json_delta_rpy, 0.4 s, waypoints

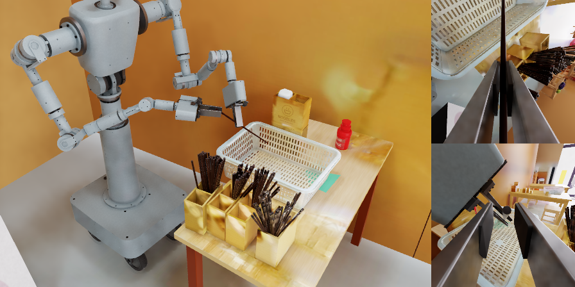R 585 108 358, 82 56 -9, 56 -83 0, 26. L 660 157 303, 51 -38 -77, 73 -29 62, 7. Base. Camera 1578 -1118 1272, -52 64 -56, 77 64 0

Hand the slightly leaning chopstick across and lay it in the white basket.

{"right": {"position": {"x": -18.0, "y": -27.8, "z": 1.6}, "rotation": {"roll": 0.0, "pitch": -0.1, "yaw": 0.0}}, "left": {"position": {"x": 14.3, "y": 14.2, "z": -14.7}, "rotation": {"roll": 4.7, "pitch": -1.1, "yaw": -3.6}, "grip": 0.00}}
